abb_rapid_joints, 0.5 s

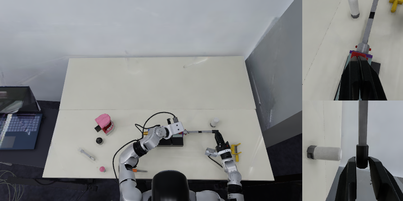R joints 9 -42 -10 1 -53 -22 -11, 315 -269 121, 98 21 -3, 1 9 100, 16. L joints -68 22 -37 -5 -24 67 -35, 325 -77 147, 29 -71 -64, -96 -26 -14, 0. Camera -9 57 1138, 45 0 -89, -2 -100 -1
T_ROB_R: MoveAbsJ [8.8,-41.7,-10.3,0.7,-52.6,-21.6,-11.0], vmax, fine, tool0;
T_ROB_R: g_MoveTo 15.8;
T_ROB_L: MoveAbsJ [-68.1,21.5,-37.3,-4.7,-23.6,66.8,-34.8], vmax, fine, tool0;
T_ROB_L: g_MoveTo 0.0;

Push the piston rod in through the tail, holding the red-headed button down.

T_ROB_R: MoveAbsJ [9.1,-39.2,-8.1,-3.9,-55.0,-18.7,-9.3], vmax, fine, tool0;
T_ROB_R: g_MoveTo 0.0;
T_ROB_L: MoveAbsJ [-68.4,21.5,-37.4,-4.3,-23.8,67.5,-35.0], vmax, fine, tool0;
